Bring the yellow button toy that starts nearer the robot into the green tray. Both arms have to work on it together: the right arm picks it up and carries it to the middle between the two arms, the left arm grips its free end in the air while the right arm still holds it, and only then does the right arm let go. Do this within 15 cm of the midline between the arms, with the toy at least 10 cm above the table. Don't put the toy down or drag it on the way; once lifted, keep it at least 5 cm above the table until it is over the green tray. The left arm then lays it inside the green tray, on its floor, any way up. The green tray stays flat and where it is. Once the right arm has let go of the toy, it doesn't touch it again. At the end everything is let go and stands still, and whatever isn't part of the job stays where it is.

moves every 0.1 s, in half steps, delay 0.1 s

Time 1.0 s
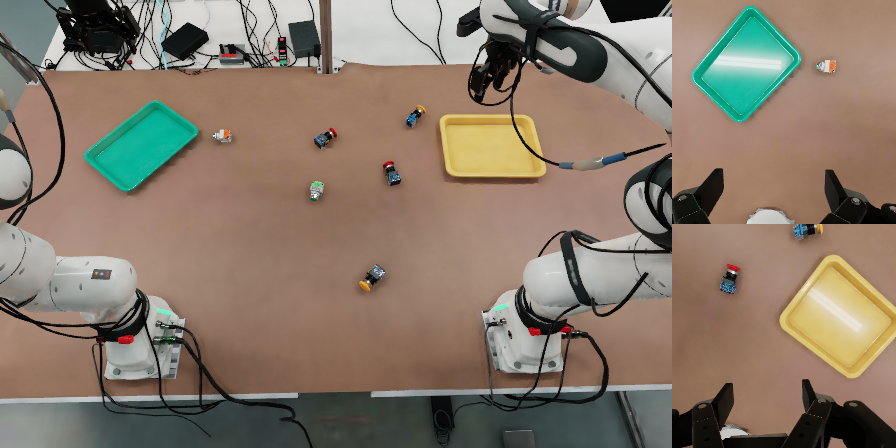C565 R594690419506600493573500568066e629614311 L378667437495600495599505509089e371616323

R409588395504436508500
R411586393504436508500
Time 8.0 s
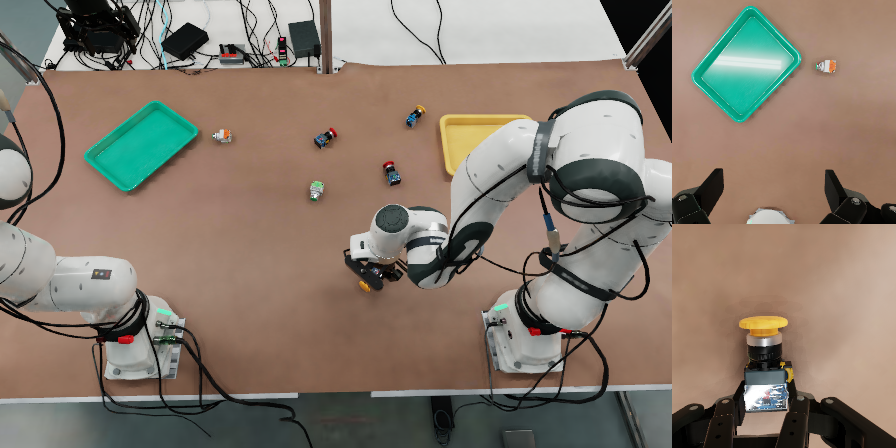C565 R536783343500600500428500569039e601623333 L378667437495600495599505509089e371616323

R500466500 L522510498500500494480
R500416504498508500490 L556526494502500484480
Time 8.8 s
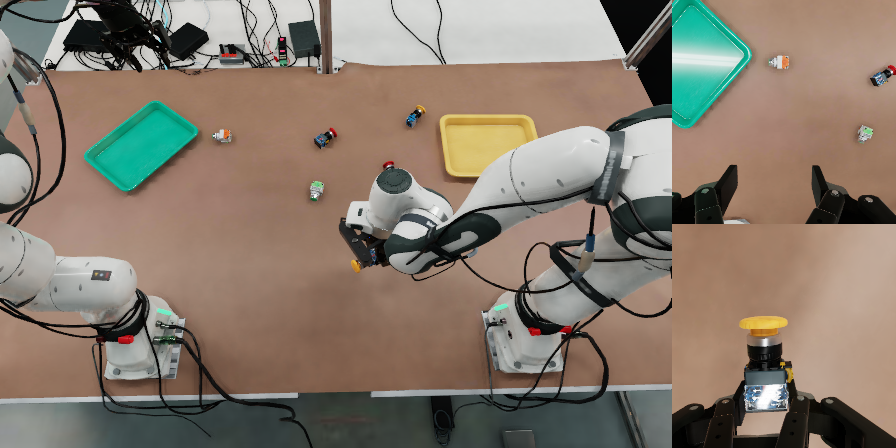C565 R531760348495600492452504587039e615616316 L399678437516599495599484507069e372615322

R473440566474572508490 L614548465506498466500
R465446566472574510490 L614548465506498466500
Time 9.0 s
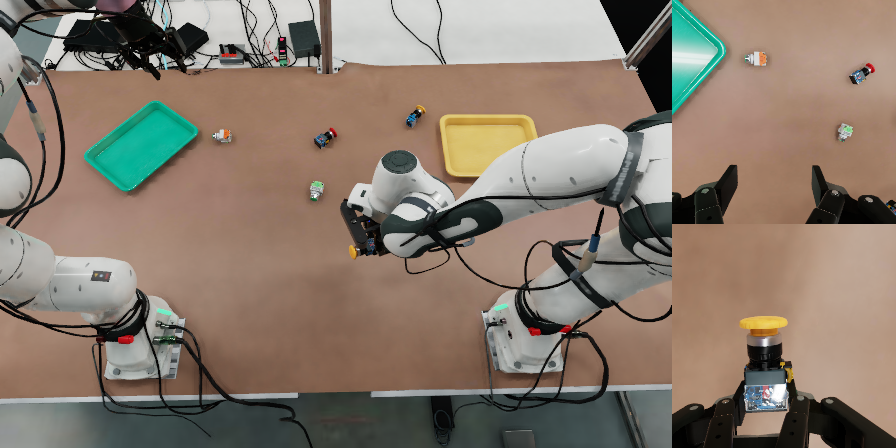C565 R530755353491599490467507594039e617615315 L408682436525597496597476507069e372615321

R457450564470574510490 L612548467506500466500
R451454564468574512490 L610548469508502466500
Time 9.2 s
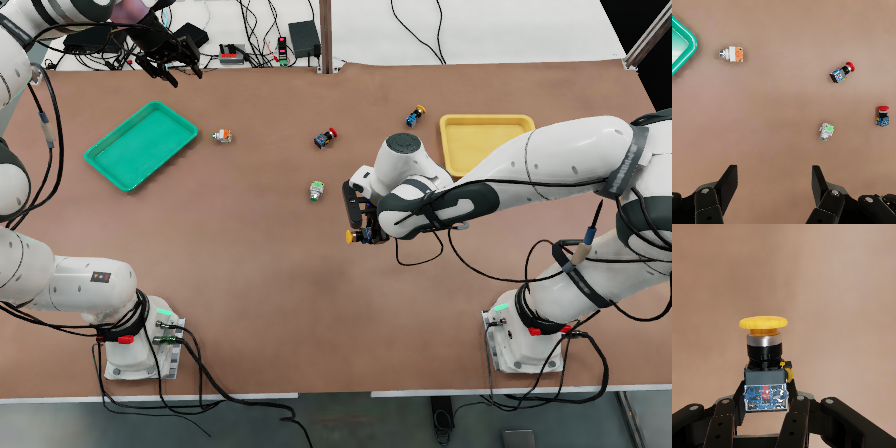C565 R528751359486598487486511598039e617615316 L417686435533594497594467508069e372615319

R447458564468574512490 L610548471508502466500
R445462566468574514490 L608548471508502466500
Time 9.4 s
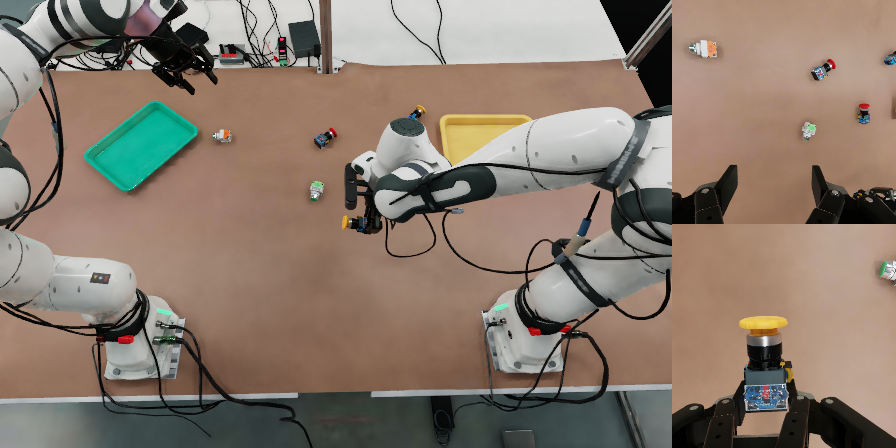C565 R524747367479596484510518598039e617616319 L428692434543590498590457507069e373615319

R445464568468572514490 L608548471508502466500
R443466568468572514490 L608548475508502466500
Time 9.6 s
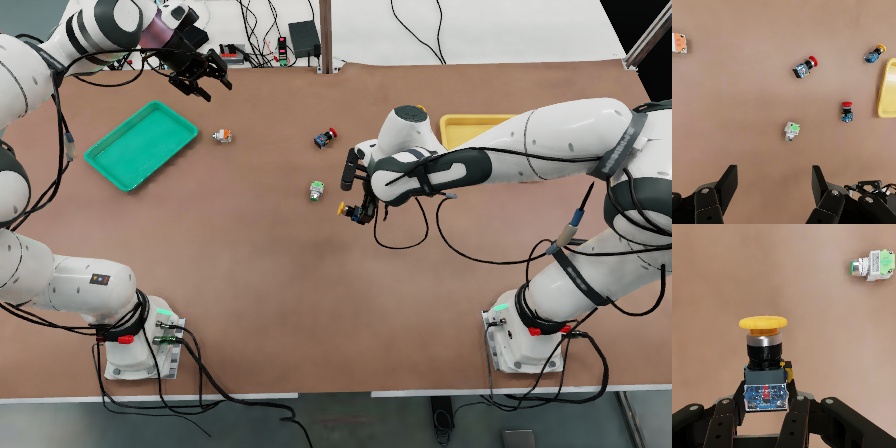C565 R522745371475595483524523594039e616616321 L435695433549587498587451507069e373615319

R443466570468572514490 L608550477506502466500
R441466571470574514490 L610554483506502466500
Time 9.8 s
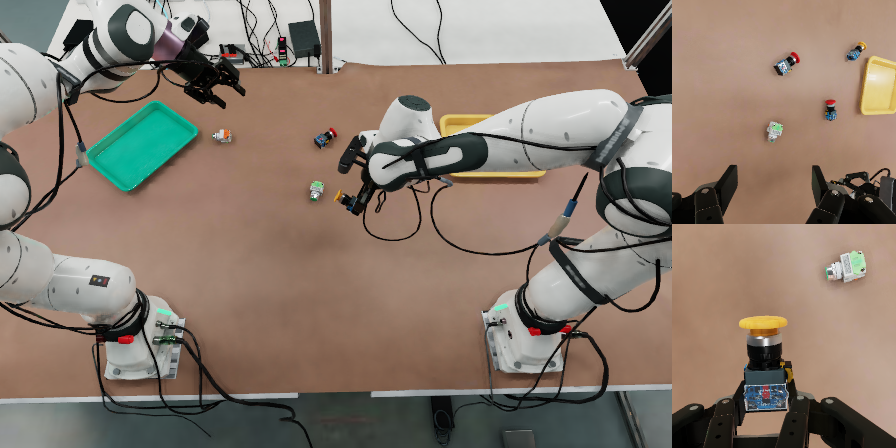C565 R519743377469593482541530586039e615617324 L444698431557582499582443506069e374615319

R439466575470574516490 L612556489506502466500
R437468577472574516490 L612560493506502466500
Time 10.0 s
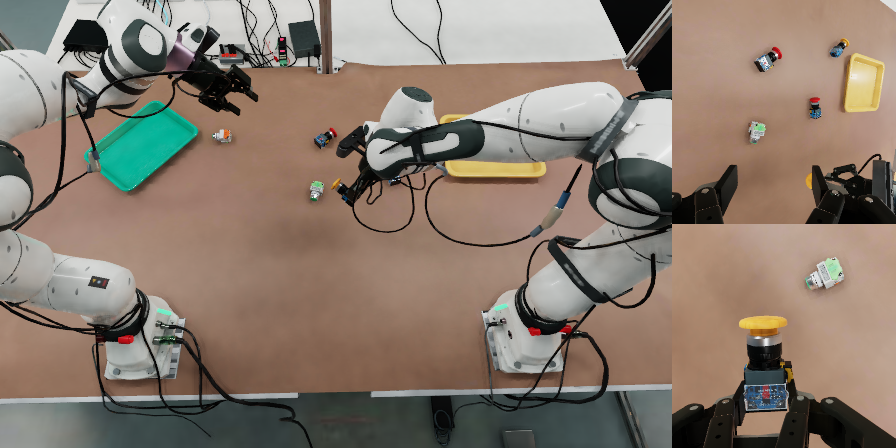C565 R516741383463591483556536575039e615618327 L452702429564577500577436505069e375615320

R439468579472574516490 L612562495506502468500
R439470579472574516490 L610564497506500470500
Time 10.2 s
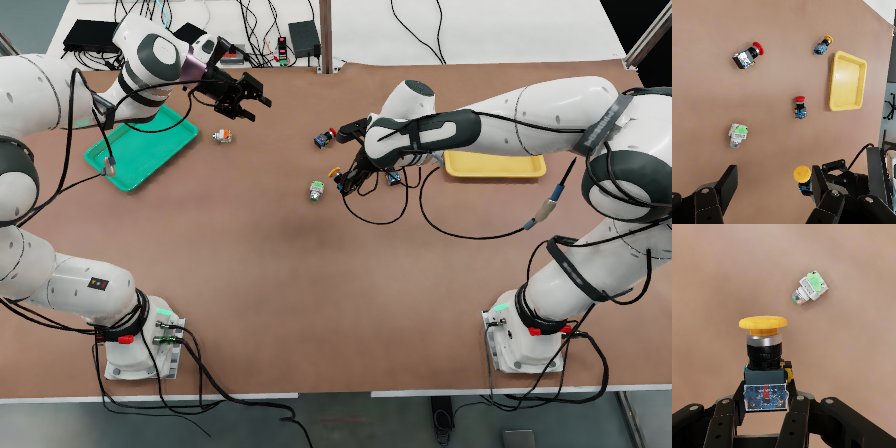C565 R511739391456589486570544556039e613619331 L463708428572569500569428503069e377616324

R439470581474574516490 L610564499506500470500
R441470577476568516490 L604560499504500478500
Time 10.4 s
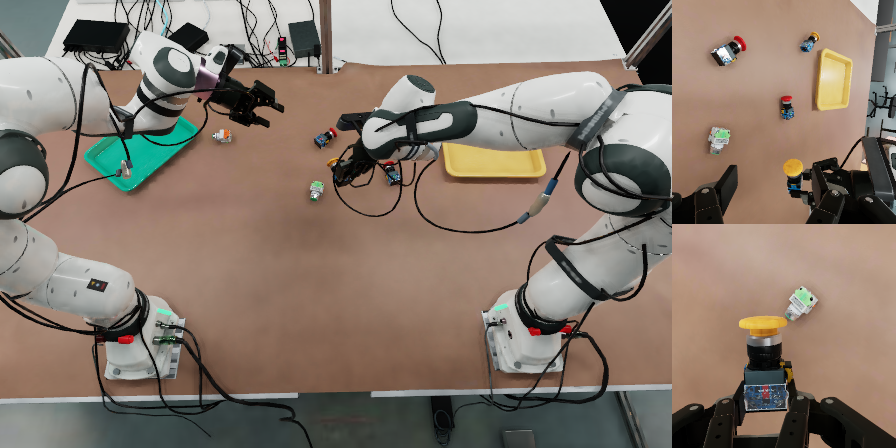C565 R509738395453587489577547543039e613620333 L469711427576565501565424503069e378617328

R443470574476564516490 L596556503504500484500
R447472564480552514490 L582542509504500490500
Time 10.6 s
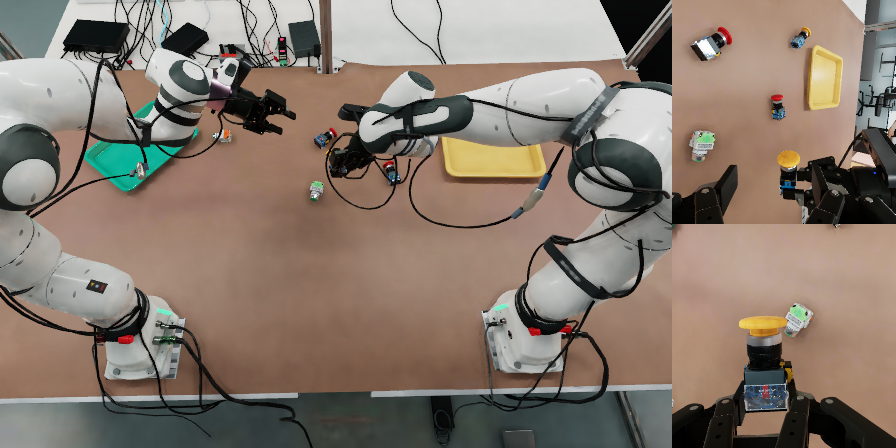C565 R505737402449586493582551526039e612621336 L476717426580560501560420503069e381618332

R451472558484542512490 L570528515504500494500
R460476542488528510490 L552516516504500496500
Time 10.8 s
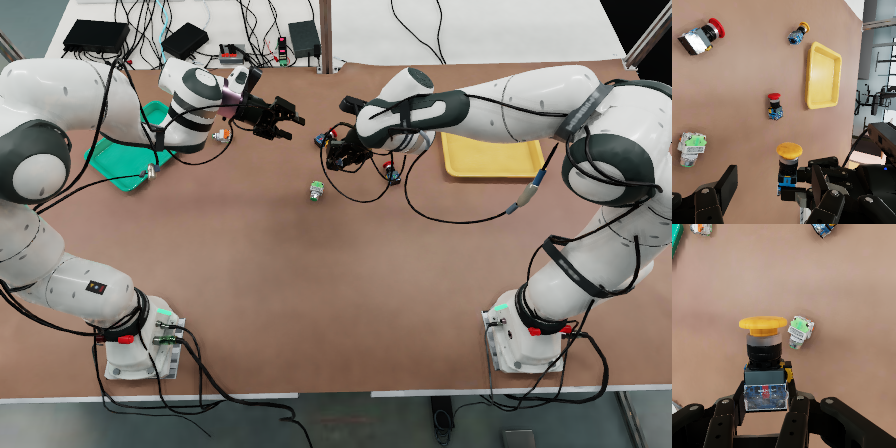C565 R502735408446584497584554509039e610622338 L483722425581559500559419503069e383620337

R466480530492518508490 L536506518504498496500
R474484516496510506490 L524498516504498496500
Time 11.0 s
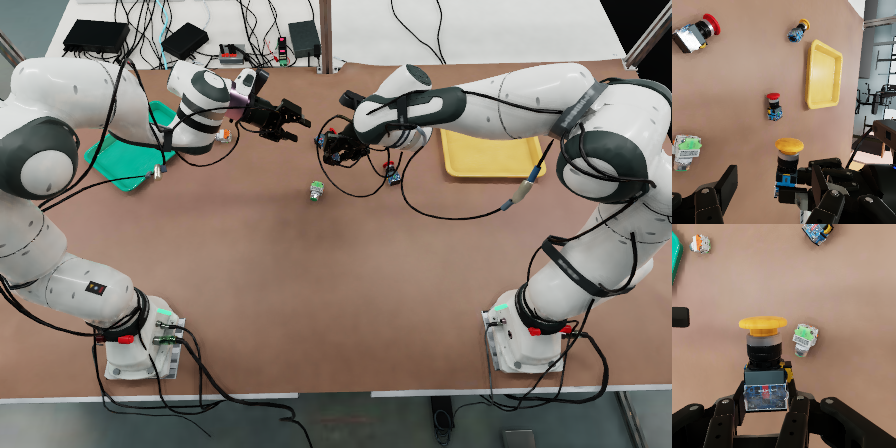C565 R500734411445583498583555503039e610623340 L485723426581559500559419503069e384621339

R480486508498504506490 L516494514506498496500
R486488502 L514492510506498496500
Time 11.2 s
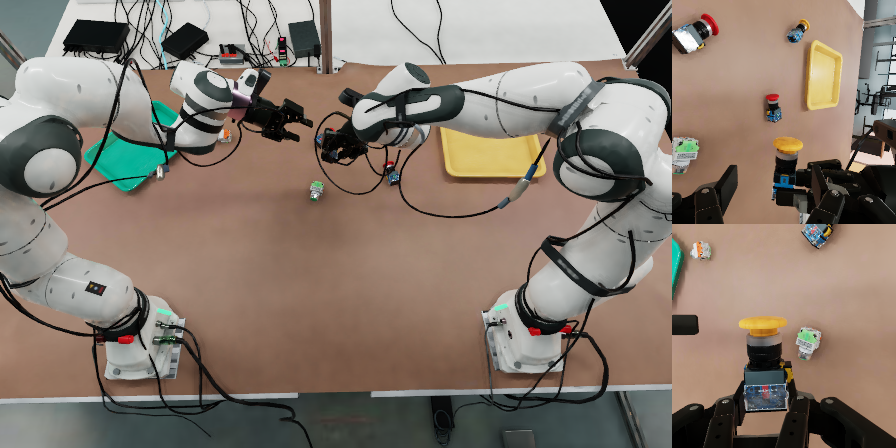C565 R500734412444583498583556502039e609623340 L486724426581559500559419503069e385622339

R488488500 L512494508504498496500
R488488500 L512494508
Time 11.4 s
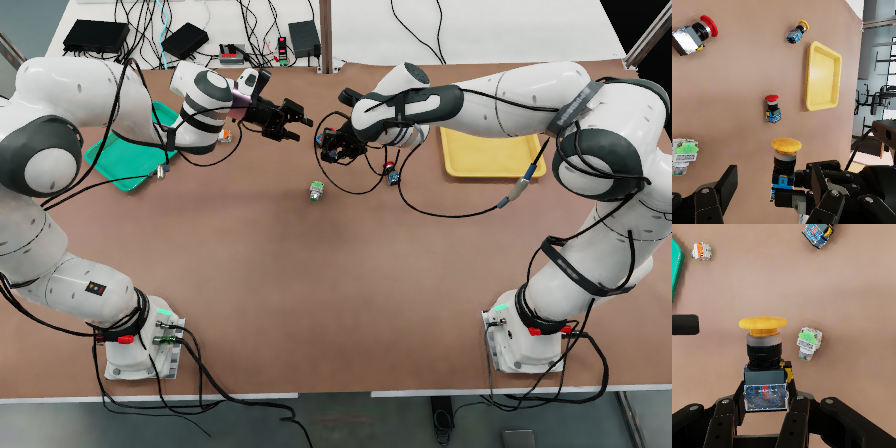C565 R499734412444583498583556502039e609623341 L486723427581559500559419502069e385622339

R488488500 L510496506
R490488498 L508498506
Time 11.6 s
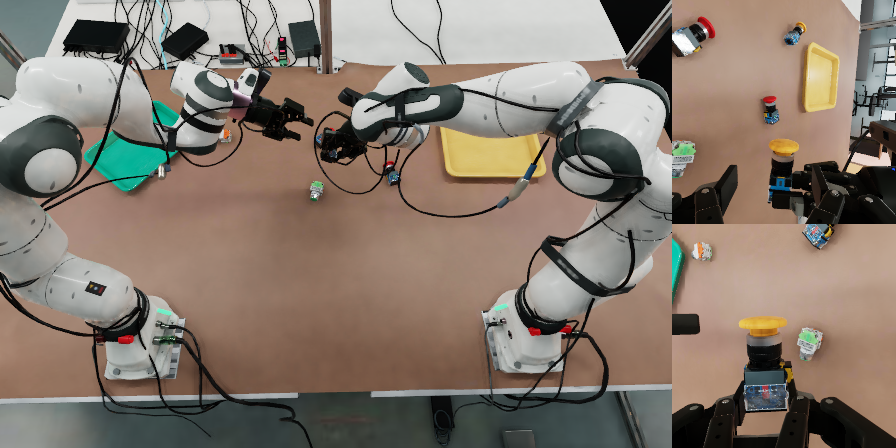C565 R499734412444583499583556502039e609623341 L487723427582558501558418502069e385622339

R492492498 L504500504
R496496498
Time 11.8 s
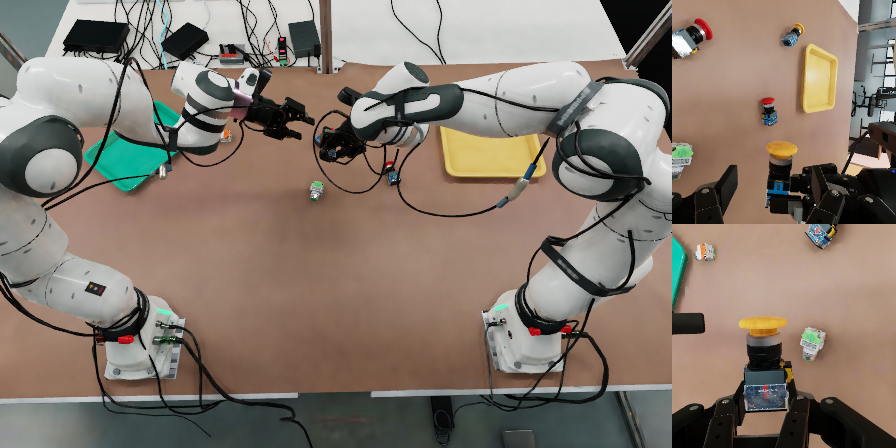C565 R498733412443582499582557501039e609623341 L487723427582558502558418502069e385622340

hold
hold
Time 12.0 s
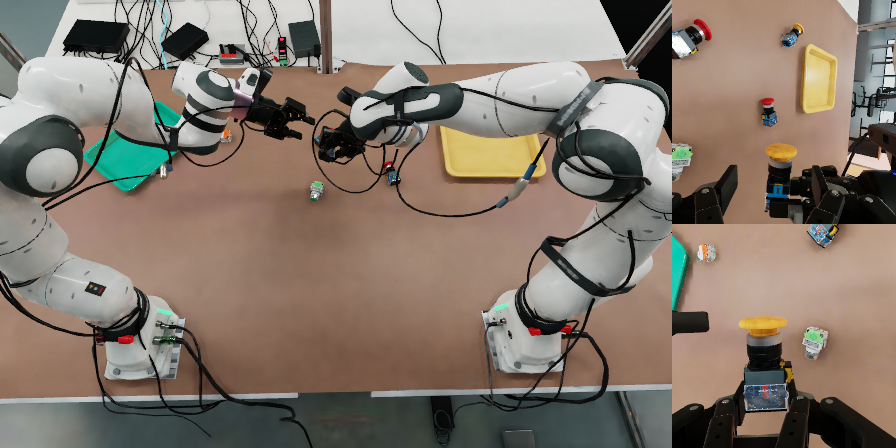C565 R498733411443582498582557500039e609623341 L488723428582558502557418502069e385622340

hold
hold
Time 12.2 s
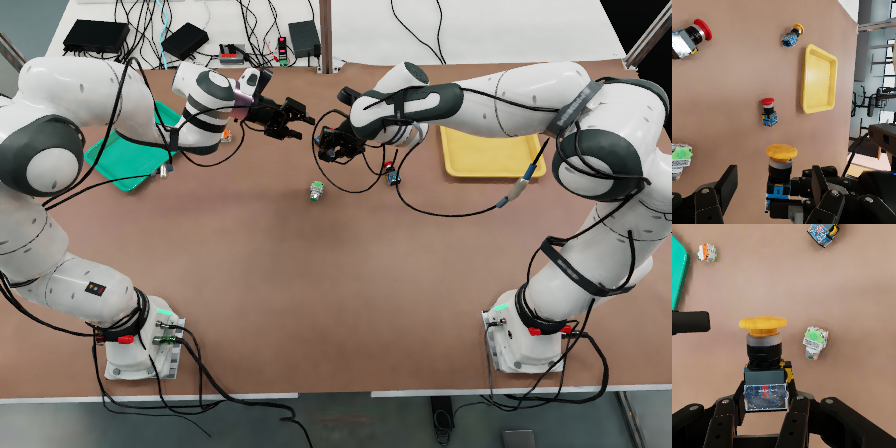C565 R498733412443582498582557501039e609623341 L488723428582557502557418502069e385622340

hold
hold
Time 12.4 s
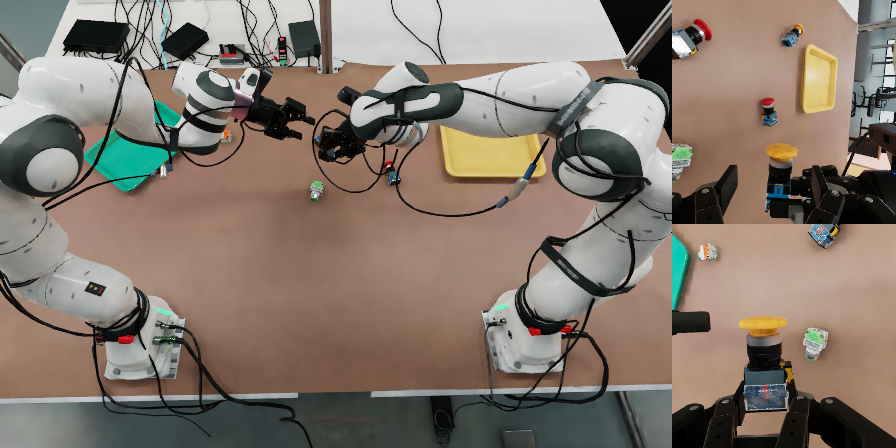C565 R498733412443582498582557501039e609623341 L488723428582557502557418502069e385622340

hold
L524512500504502500500
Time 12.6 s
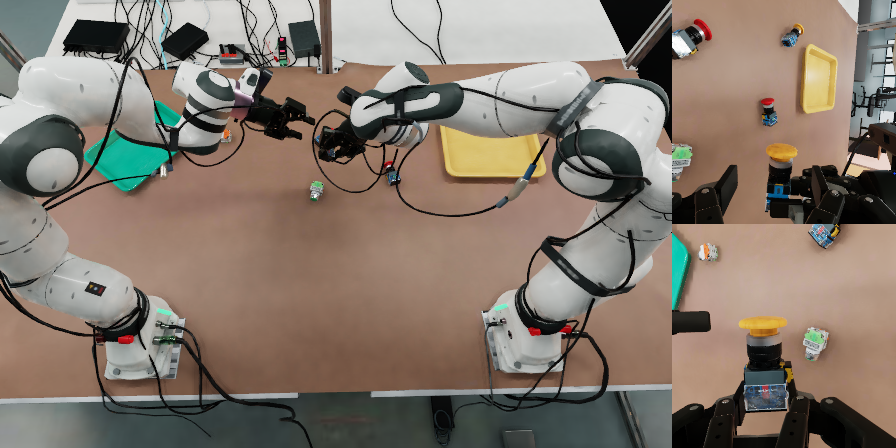C565 R498733412443582498582557501039e609623341 L488723428582557502557418502069e385622340

L544522500506504500500
L558530501508506500500
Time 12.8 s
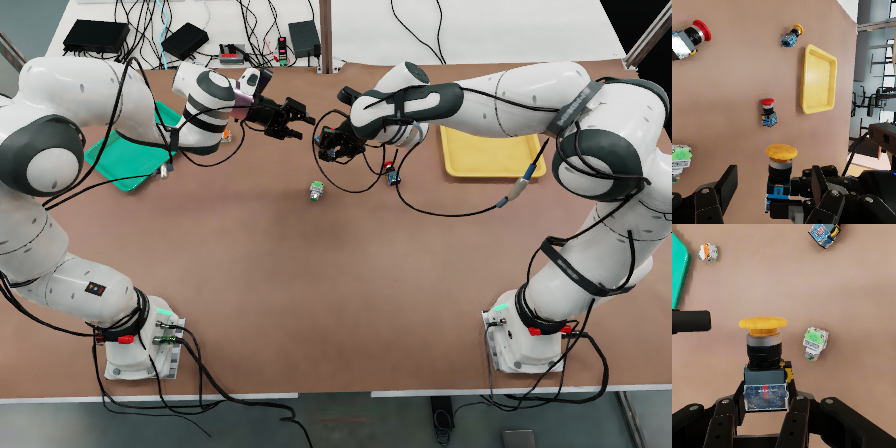C565 R498733412443582498582557501039e609623341 L489723428582557502557418500069e386623341

L554530500506506500500
L546528504
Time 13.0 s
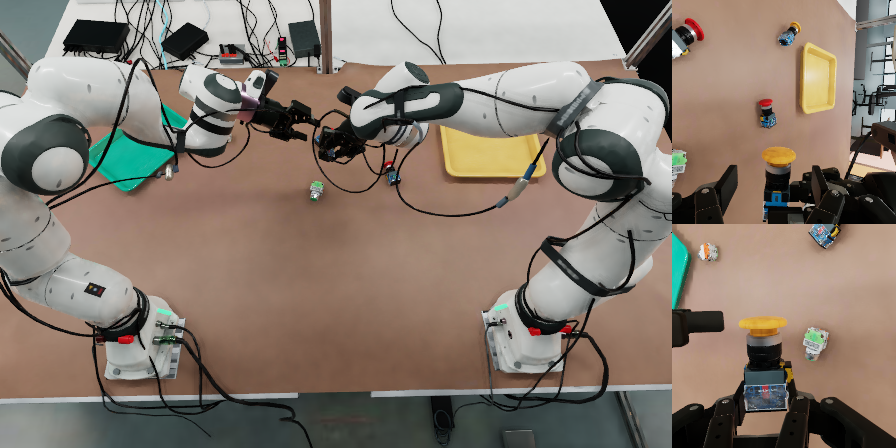C565 R498733412443582498582557501039e609623341 L493726427582558502558418498069e388624343

L538524506
L532518506502502500500
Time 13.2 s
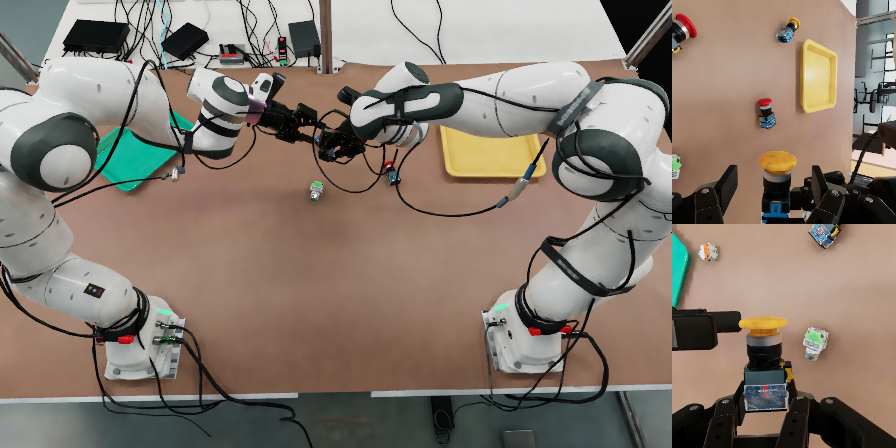C565 R498733412443582498582557501039e609623341 L496728427582558501558418497069e389625345

L528514504
L526512502
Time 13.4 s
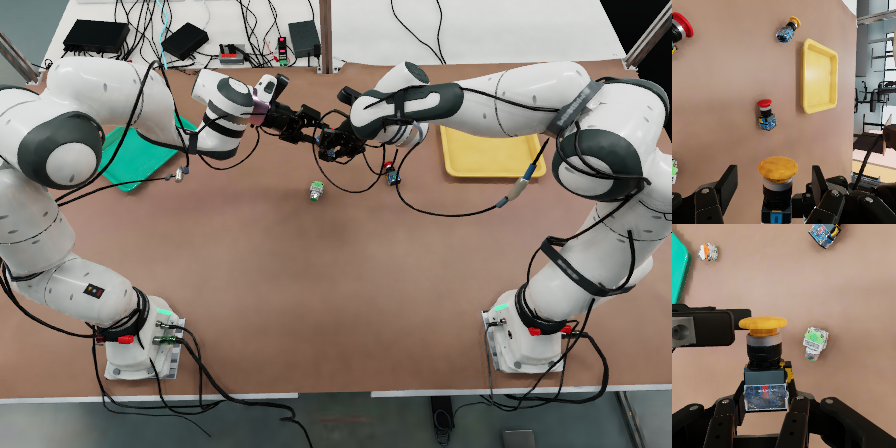C565 R498733412443582498582557501039e609623341 L498729428582558501558418496069e390626346

L524510502
L518508500
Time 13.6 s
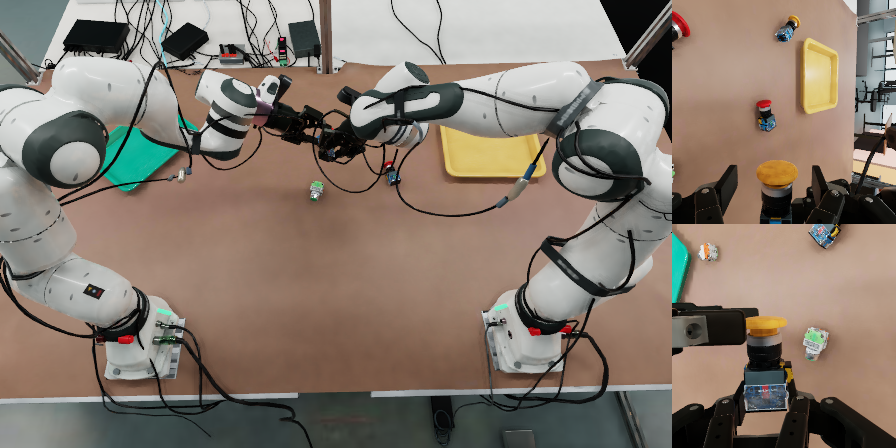C565 R498733412443582498582557501039e609623341 L499730428582558501558418496069e391627347

L518508500
L518508500
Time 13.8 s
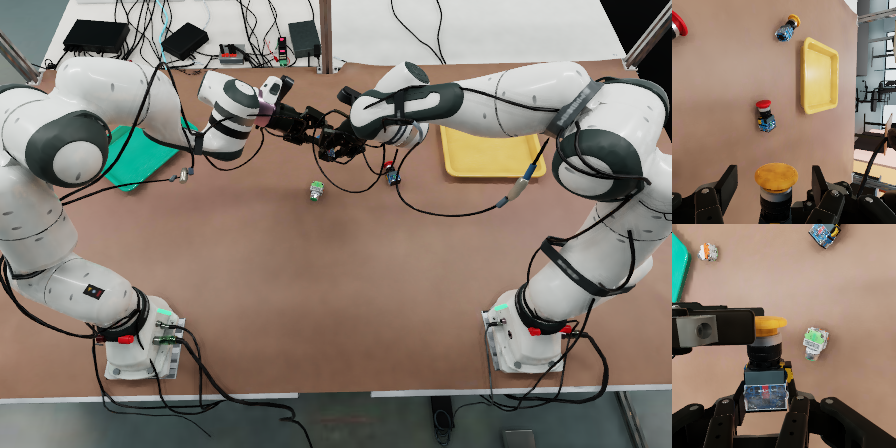C565 R498733412443582498582557501039e609623341 L500731428582558501558418496069e391628348

L516506500
L512504500
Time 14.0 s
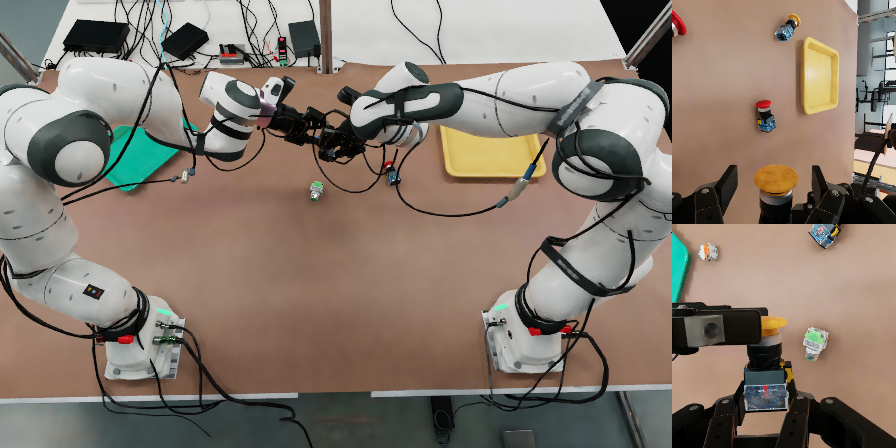C565 R498733412443582498582557501039e609623341 L501731428582558501558418496069e392628348

L508502500
L506500500
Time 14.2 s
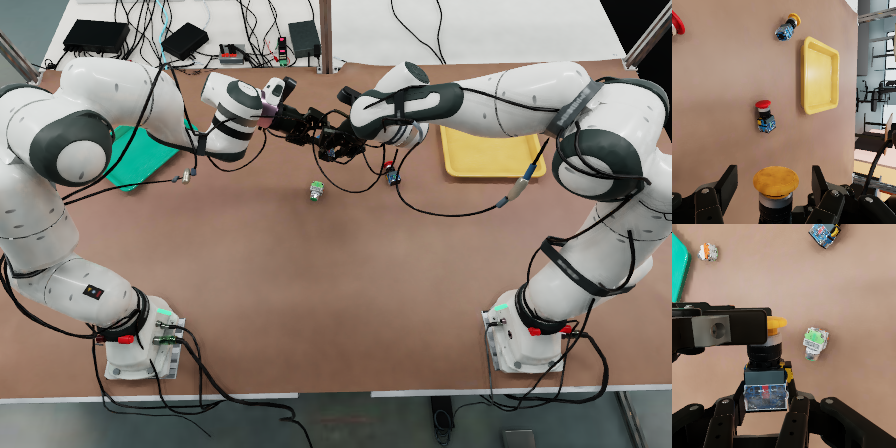C565 R498733412443582498582557501039e609623341 L502732428582558501558418496069e392628349

L506498500
L506498500502500500460
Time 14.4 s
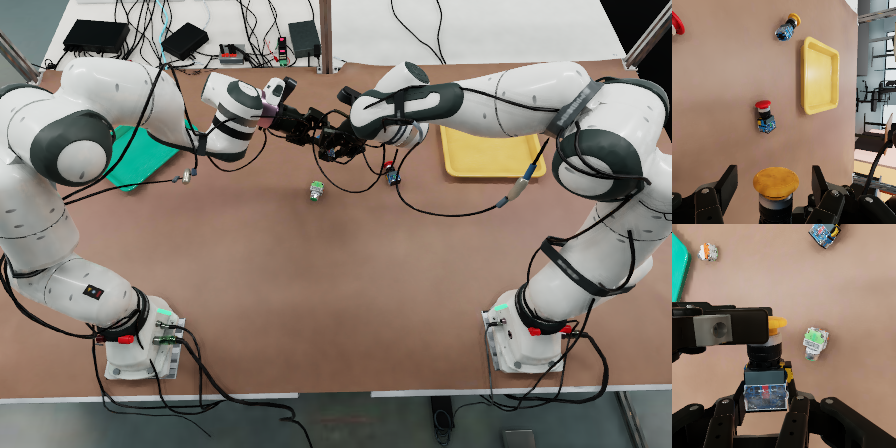C565 R498733412443582498582557501039e609623341 L502732428582558501558418496069e392628349

L504500500502500500460
L502500500502500500460
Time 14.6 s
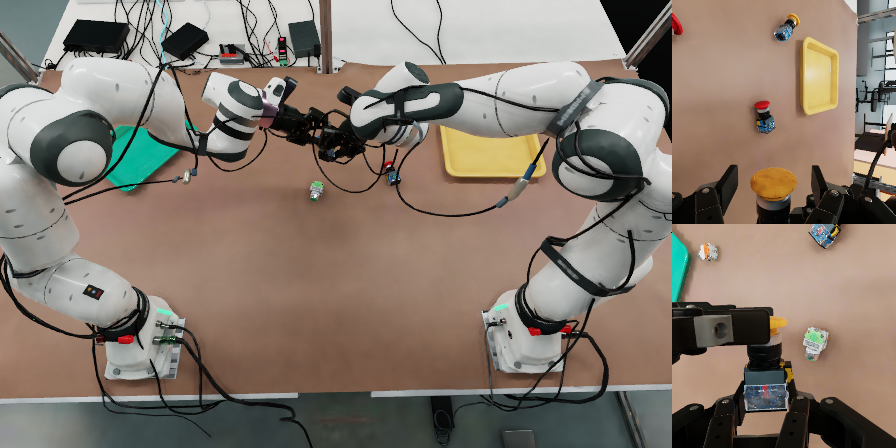C565 R498733412443582498582557501039e609623341 L502731428582558502558418496060e392628349

L500502500500500500460
L498500500500500500460
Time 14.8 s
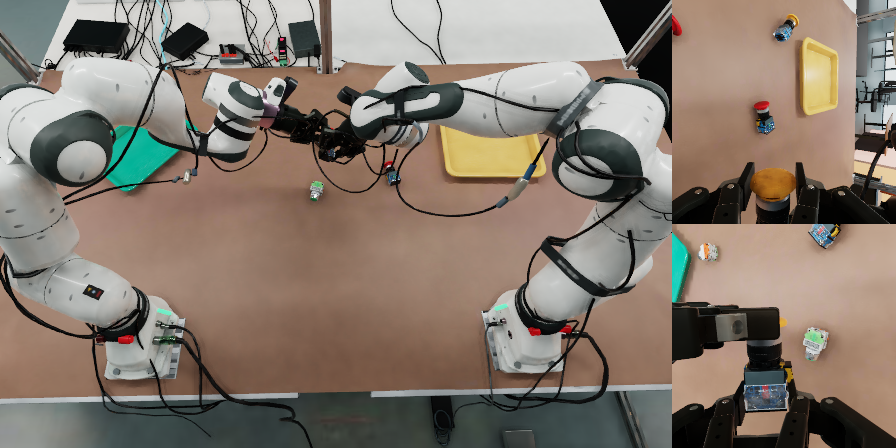C565 R498733412443582498582557501039e609623341 L502731428582558502558418495040e392628349

L498500500500500500460
L498500500500500500460
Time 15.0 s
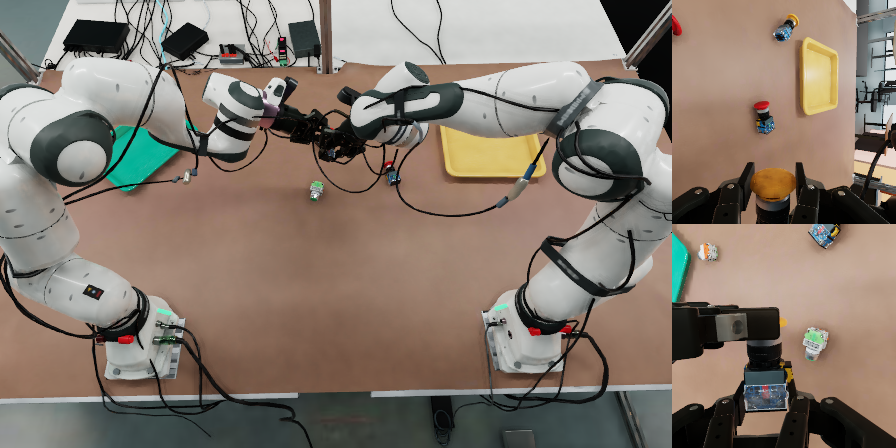C565 R498733412443582498582557501039e609623341 L502731428582558502558418495040e392628349

hold
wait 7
R500500498500500500540
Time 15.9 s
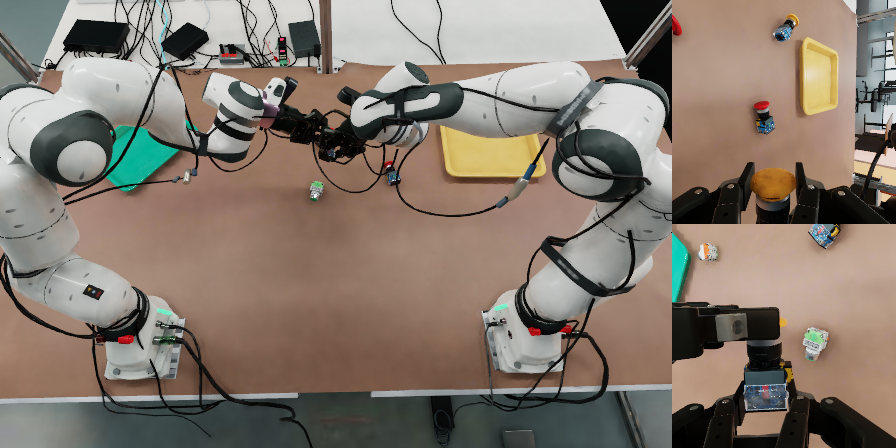C565 R498733412443582498582557501039e609623341 L502731428582558502558418495040e392628349

R500500498500500500540
R500500498500500500540
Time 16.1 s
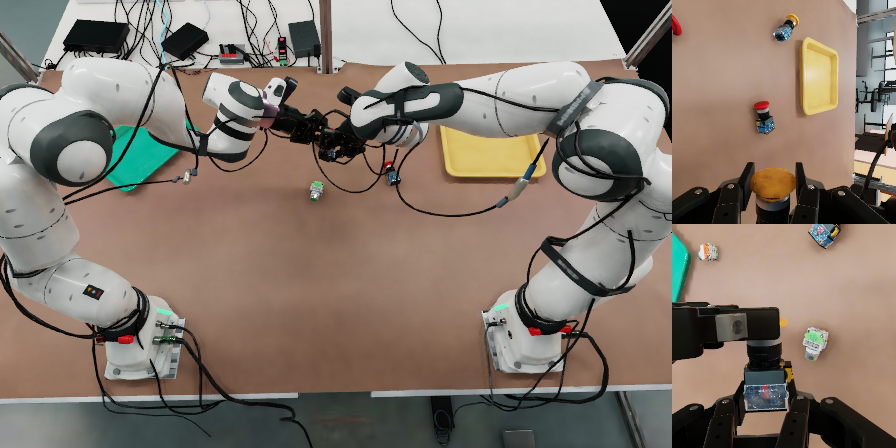C565 R498733412443582498582557501049e609623341 L502732428582558502558418495040e392628349

R500498500500500500532
R500498500500502500518
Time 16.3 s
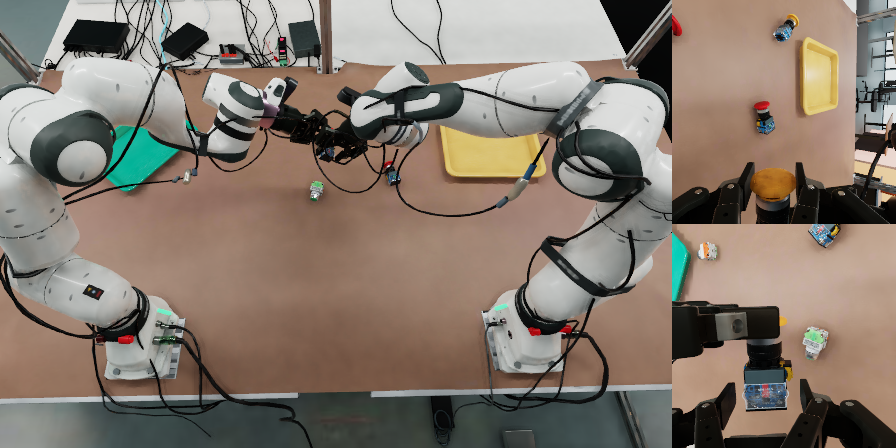C565 R498733411443582498582557501069e609623341 L502732428582558502558418495040e392629349

R500498500500502500505
hold
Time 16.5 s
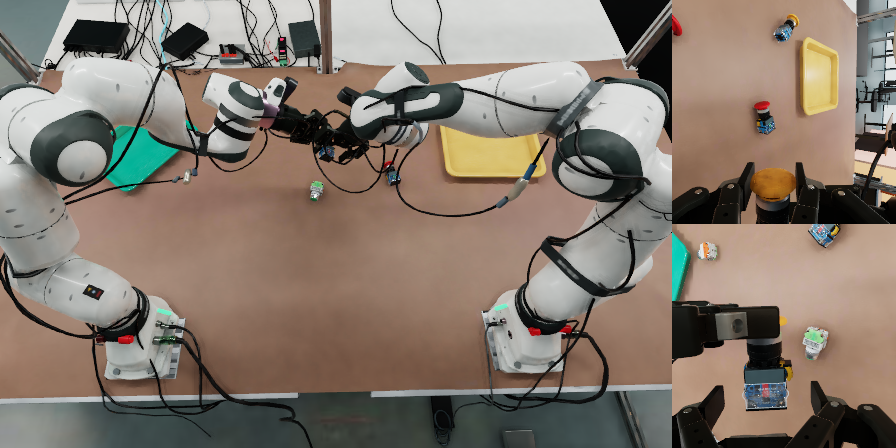C565 R498733411443582498582557501080e609623340 L502732428582558502558418495040e392629349

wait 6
R512486502
R522470502
R544440502 L484500504
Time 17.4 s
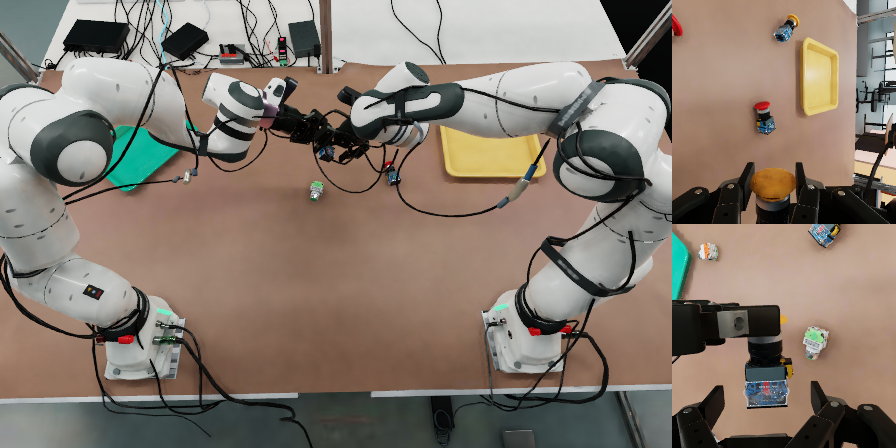C565 R498732411443582499582557501080e609623340 L502732428582558502558418495040e392629349

R564416503 L468502508
R572408501 L422508519500500506490
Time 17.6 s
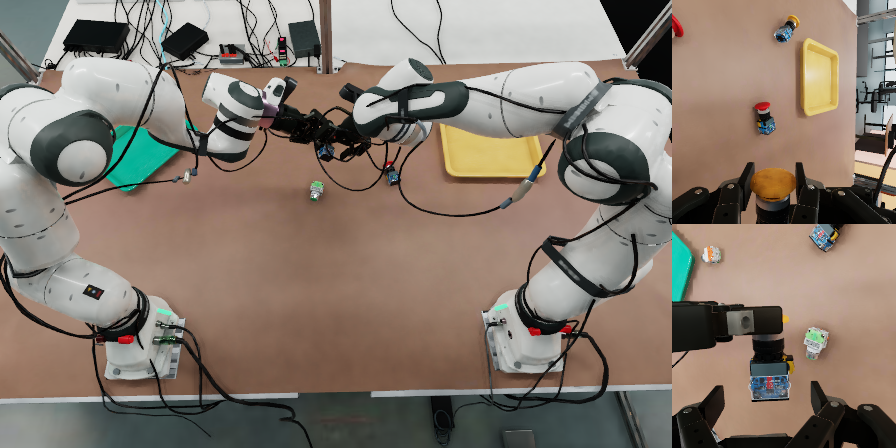C565 R500728412442582499582558501080e611622337 L502732429582558502558419495040e392629349

R572410499 L380514525500502512490
R556436496 L344516527498502524490
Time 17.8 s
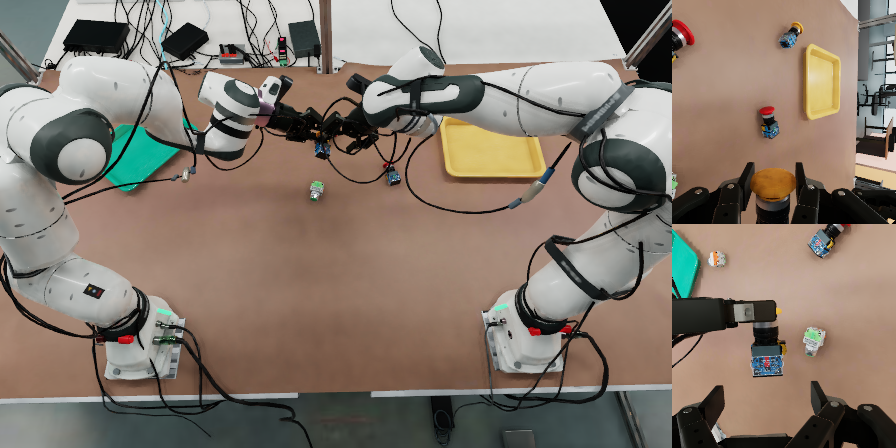C565 R506719412442581499581558501080e615618331 L495734433581559504559419496040e390628349

R540462494 L324512522498504532490
R524488496 L320508518494500536490
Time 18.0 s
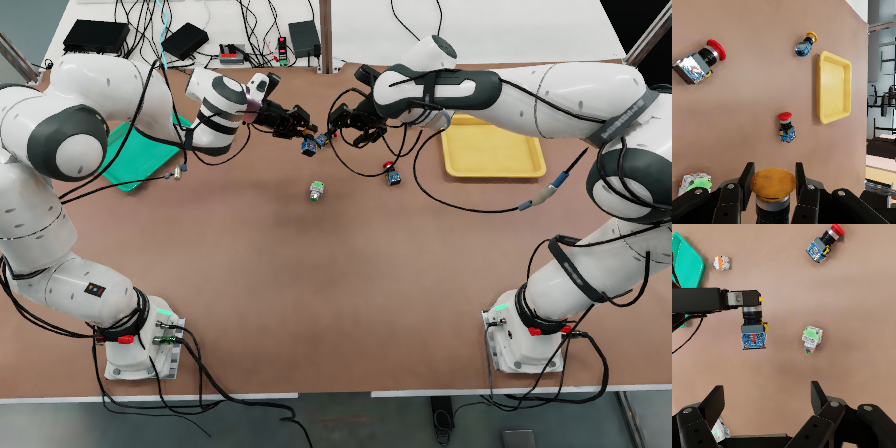C565 R509714412442581500581558501080e617617327 L482736437577564504564424495040e387627349

R512502500 L324504514494500538490
R508508504 L328506512494498540490
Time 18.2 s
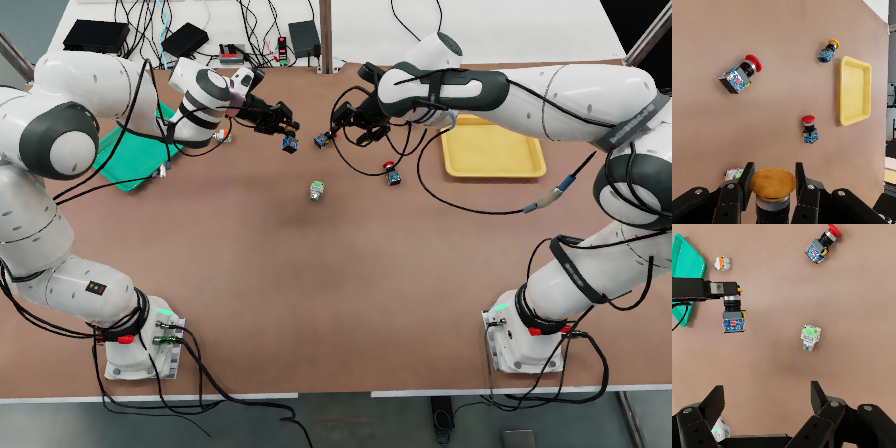C565 R510713411442582500582558501080e618616326 L472737440572569504569428495040e385626348

R506506506 L330510513494498540490
R504504506 L330512515492498540490
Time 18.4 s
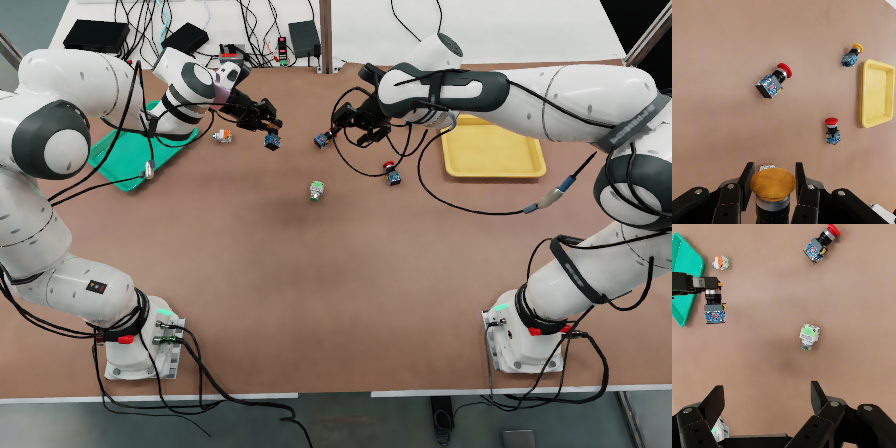C565 R510714411442582500582558501080e618616326 L455738444563577504577437496040e382624346

R504504506 L330514517492498540490
R502504506 L330514519492496540490
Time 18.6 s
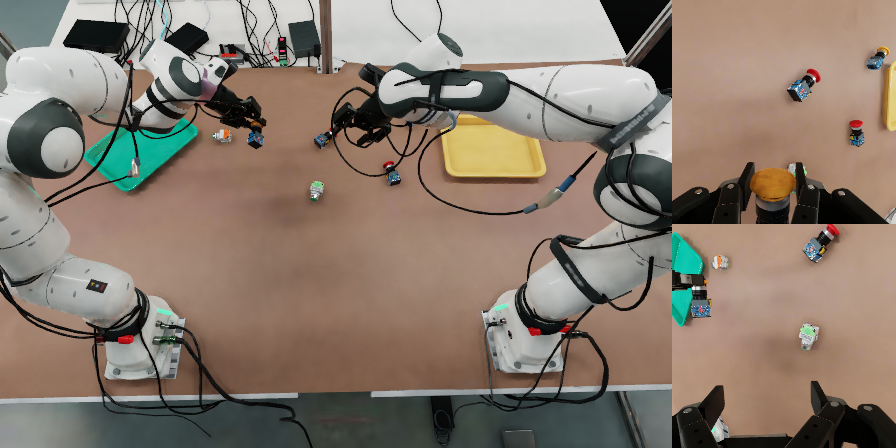C565 R511714411443582499582557501080e618616326 L442740446555583503583445496040e380624346

R500502506 L330514523494496540490
R498502506 L334510529494496540490
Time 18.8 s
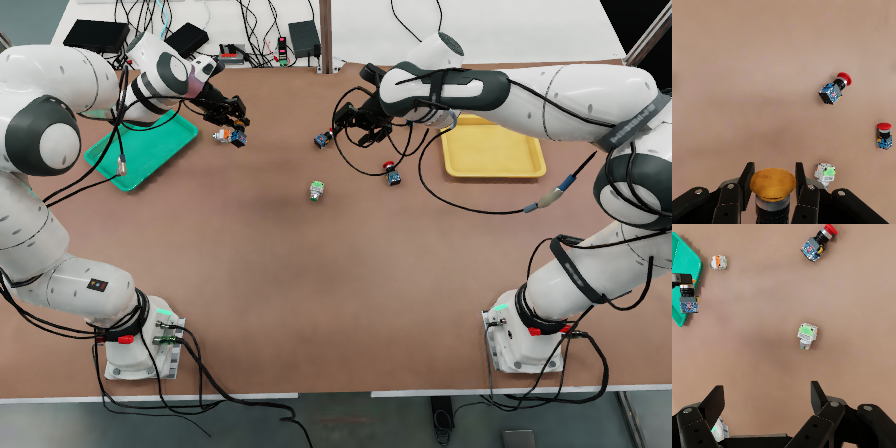C565 R512714411443582499582557500080e618616326 L429742449547588503588453498040e378624346

R494500504 L336508533494496540490
R494500504 L336508537494496540490
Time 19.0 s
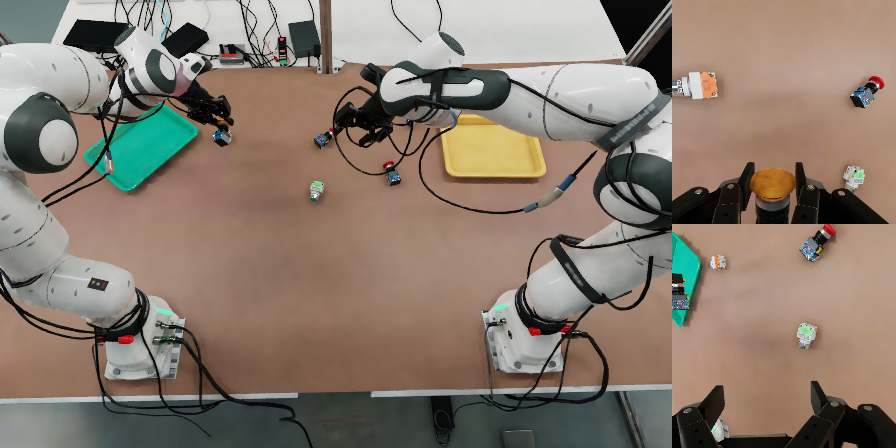C565 R512714411443582499582557500080e618616326 L415743451538592502592462498040e376624346

R494500504 L334510541496496540490
R494500504 L334516545496496540490
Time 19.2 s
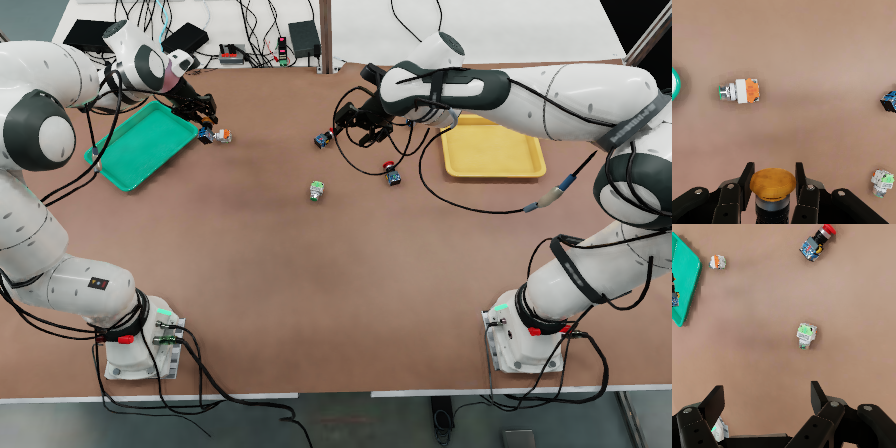C565 R512714411443582499582557500080e618616326 L406743453532595502595468499040e375624346

R494500504 L334522549494494540490
R494500504 L334530553494494540490
